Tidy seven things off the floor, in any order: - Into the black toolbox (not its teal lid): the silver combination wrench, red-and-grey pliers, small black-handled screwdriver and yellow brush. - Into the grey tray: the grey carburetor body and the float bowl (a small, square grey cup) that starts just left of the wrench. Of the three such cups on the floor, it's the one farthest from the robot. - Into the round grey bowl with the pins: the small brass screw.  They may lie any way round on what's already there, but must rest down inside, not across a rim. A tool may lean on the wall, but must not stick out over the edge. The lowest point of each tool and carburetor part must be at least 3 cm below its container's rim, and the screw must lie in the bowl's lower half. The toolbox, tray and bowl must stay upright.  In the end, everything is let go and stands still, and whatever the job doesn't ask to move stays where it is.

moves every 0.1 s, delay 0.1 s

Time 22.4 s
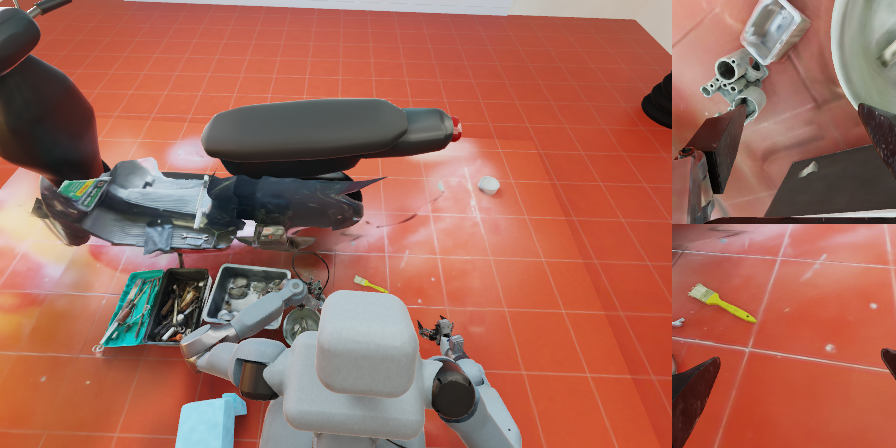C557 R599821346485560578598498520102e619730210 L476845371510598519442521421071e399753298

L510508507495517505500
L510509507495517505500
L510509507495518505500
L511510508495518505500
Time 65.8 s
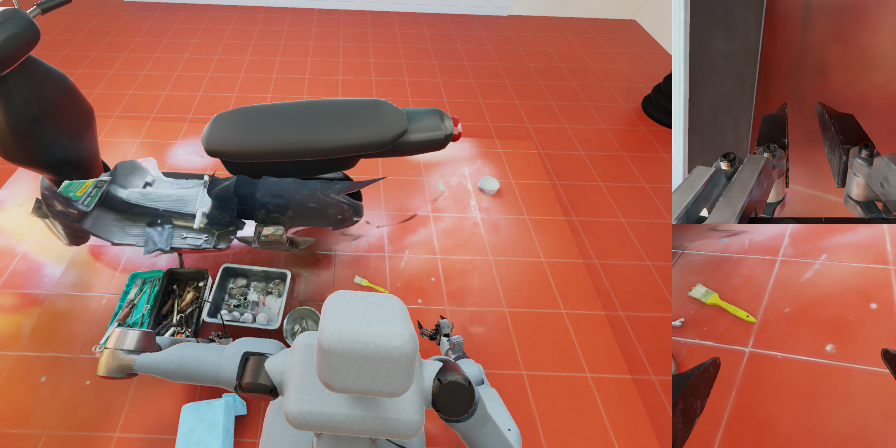C557 R599821346485560578598498520102e619730210 L389855330523591534507533406019e374699285

L532510491497485490500
L532510490497485490500
L532510489496486490500
L532510490496487490500
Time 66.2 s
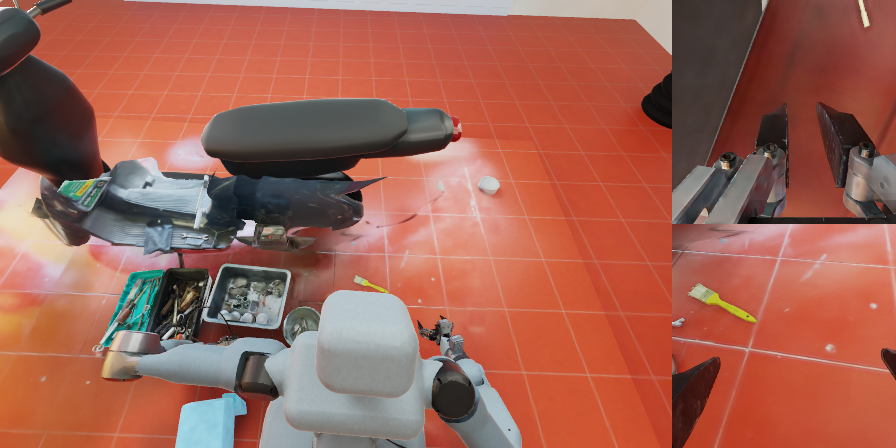C557 R599821346485560578598498520102e619730210 L400859328527590535532526409019e374703284

L520506493498493494500
L518505493498495496500e501508493
L517506494497493496500
L521506494498493495500
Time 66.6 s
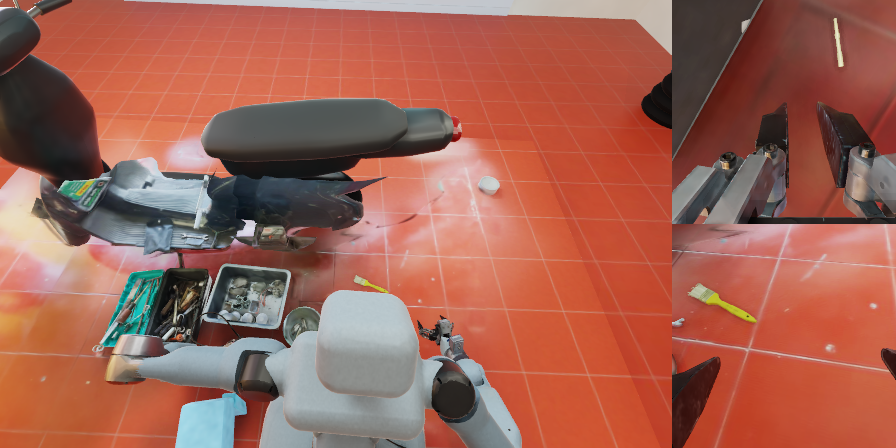C557 R599821346485560578598498520102e619730210 L408861325531589535545519413019e375706283

L512504496499496497500
L508503497499497498500
L509503498
L510503497499498499500
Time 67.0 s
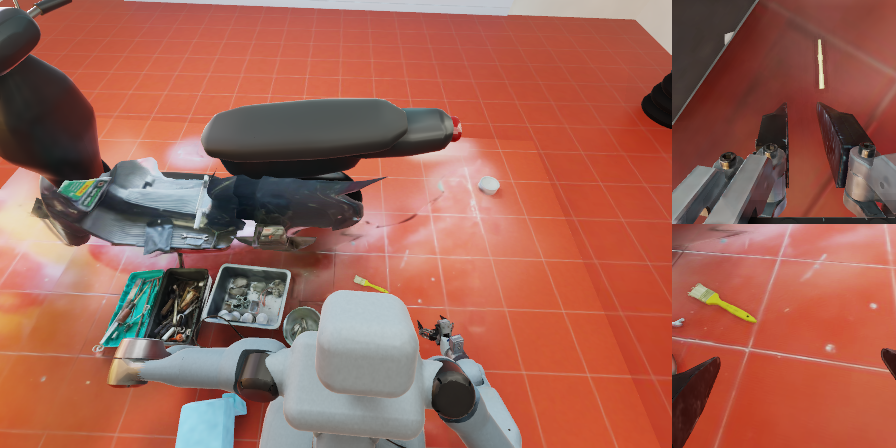C557 R599821346485560578598498520102e619730210 L412863324532588535550515415019e375709282

L509503497
L508502497499498499500
L508502497
L508503497500498498500
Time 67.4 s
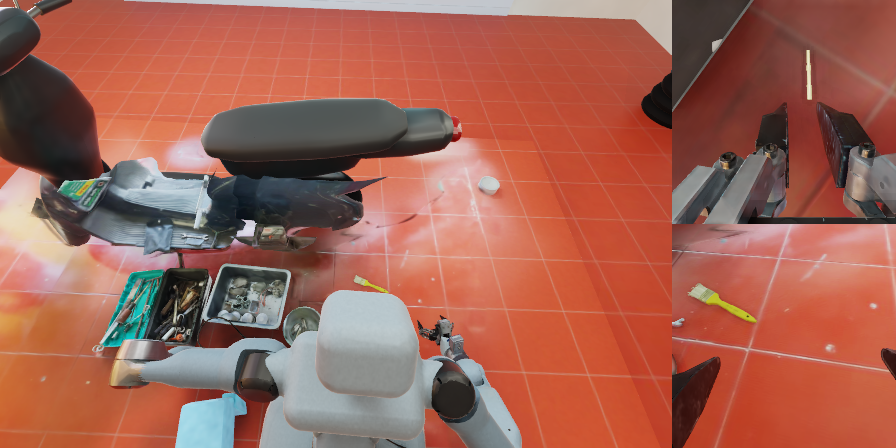C557 R599821346485560578598498520102e619730210 L416864323532588535552514416019e375710281

L506502498
L502502498
hold
hold
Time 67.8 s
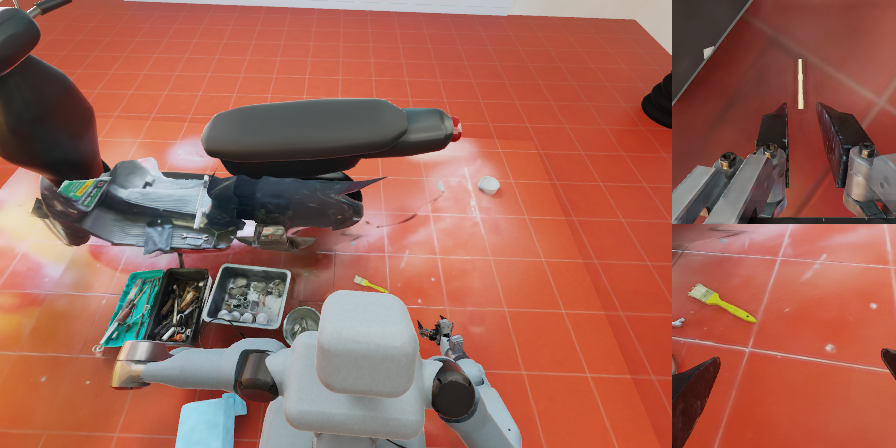C557 R599821346485560578598498520102e619730210 L418864323534587535554513417019e375712281

hold
L502508501
L504515503
L506518505
L504518508
L503517508
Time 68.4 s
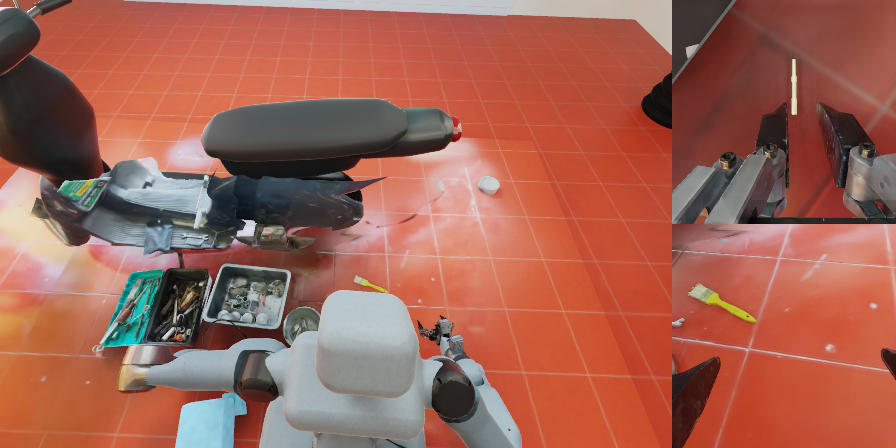C557 R599821346485560578598498520102e619730210 L420870323534587535554513417019e377718279

L503516508
L502513508
L502510506
L500506505500500501495
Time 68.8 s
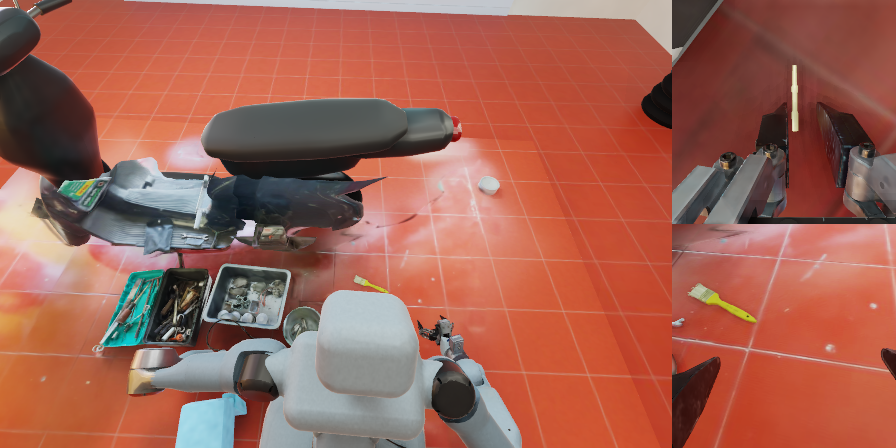C557 R599821346485560578598498520102e619730210 L421876325534587535554513417019e379724278

L499503503500500500495
L500502503500500500493
L500503503500500500495
L500503503500500501486
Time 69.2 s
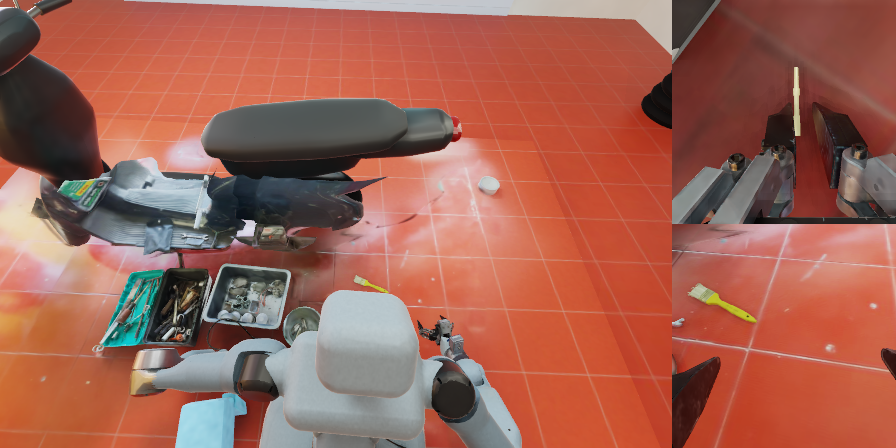C557 R599821346485560578598498520102e619730210 L422877326534587535554512417013e379725278

L499502503500500501489
L498501502500500501495
hold
hold
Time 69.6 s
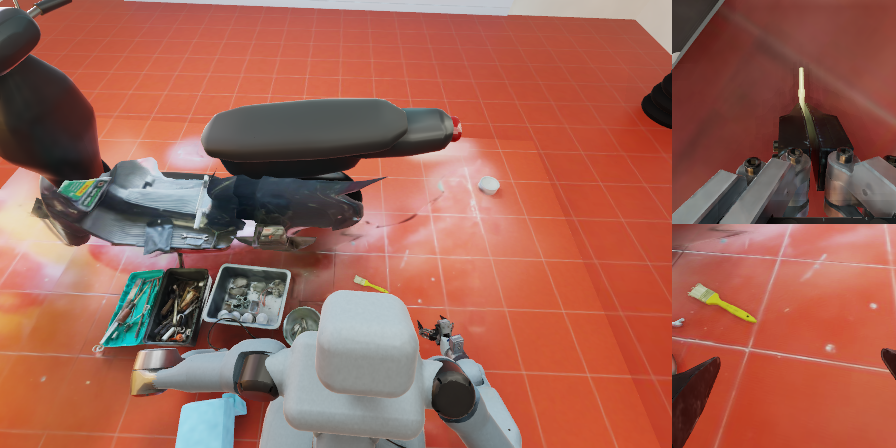C557 R599821346485560578598498520102e619730210 L422877327534587535554513417003e379725278

hold
L499492500
L499483500
L501464500
L503452499
L505467499
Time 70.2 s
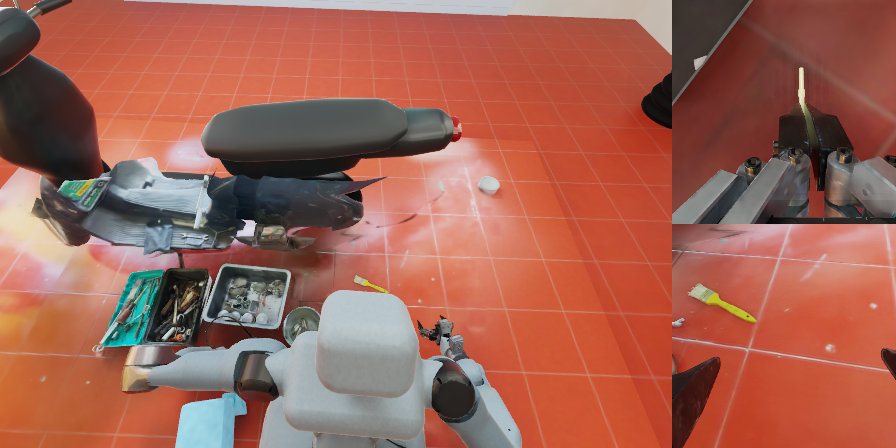C557 R599821346485560578598498520102e619730210 L420868327532588535554514417003e377718280

L508489498
L506499497
L502500499
L502500499
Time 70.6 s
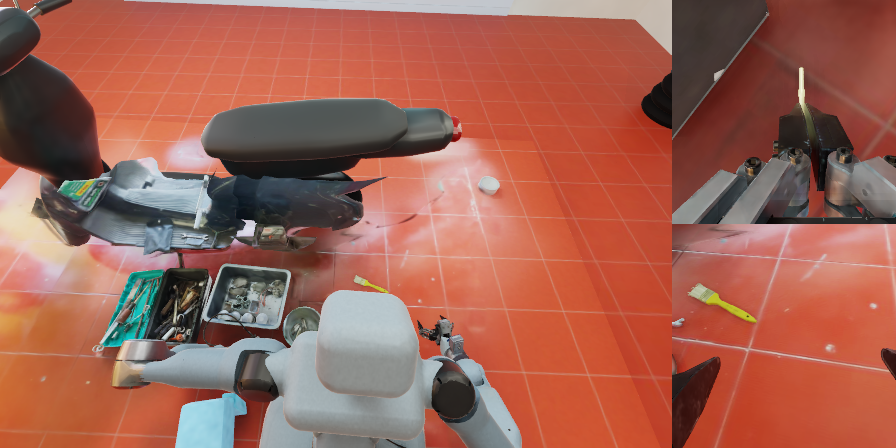C557 R599821346485560578598498520102e619730210 L421862327533588535554513417003e375711281

L502499499
hold
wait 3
L506494501
L513489502
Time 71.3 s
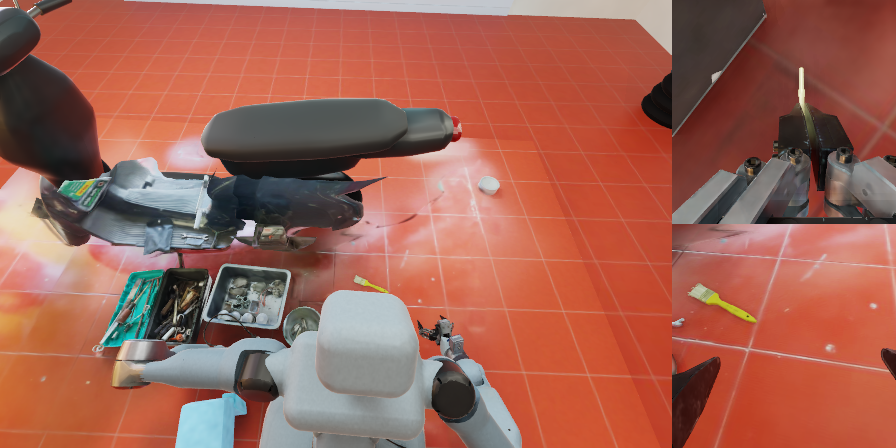C557 R599821346485560578598498520102e619730210 L422862327533588535554513417003e375711281

L522483503
L527479503
L532476504500499499498
L534475504500498499498
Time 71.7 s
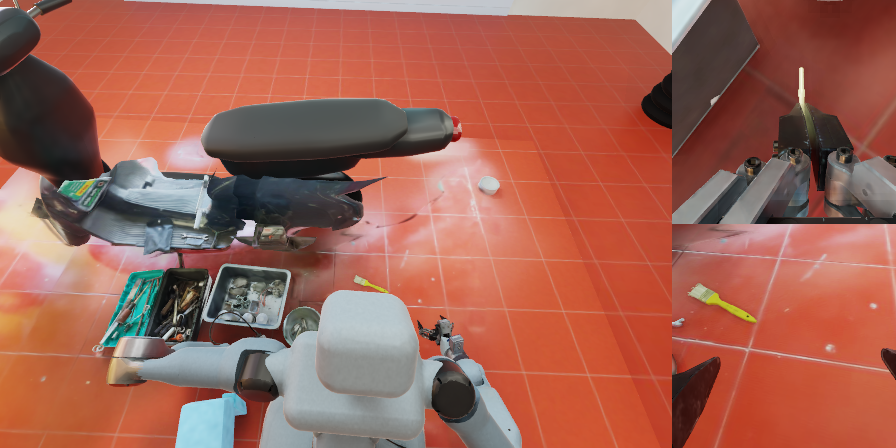C557 R599821346485560578598498520102e619730210 L429856327532588535554513417003e375707283

L535477506
L535479508501499499498
L534483510501498499498
L534487511
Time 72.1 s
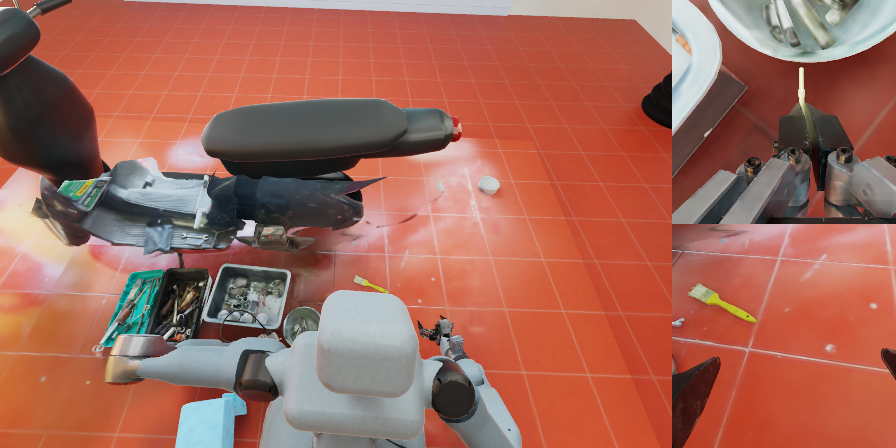C557 R599821346485560578598498520102e619730210 L442848328531588536556513418003e375706283

L534493513501498499498
L532498516
L529506516500498499498
L525511518
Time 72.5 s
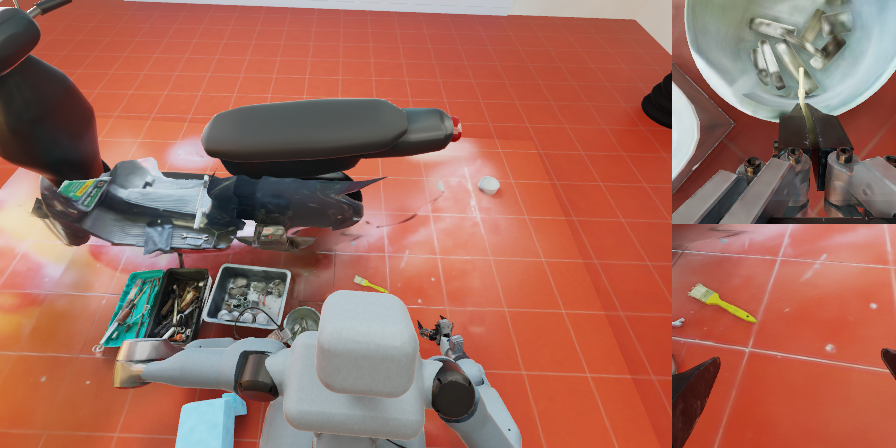C557 R599821346485560578598498520102e619730210 L454846332531588536558512420003e376713282

L520517519501498500498
L516521518e513538491
L512524517501498500498e514537492
L509526515
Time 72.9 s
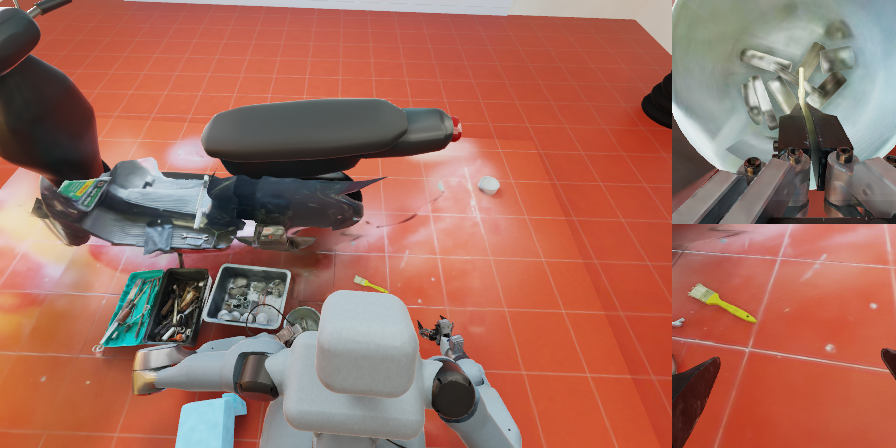C557 R599821346485560578598498520102e619730210 L463853338531587537560512421003e380727279

L503517509
L502515510500499501498
L503517509
L505517509500499500498
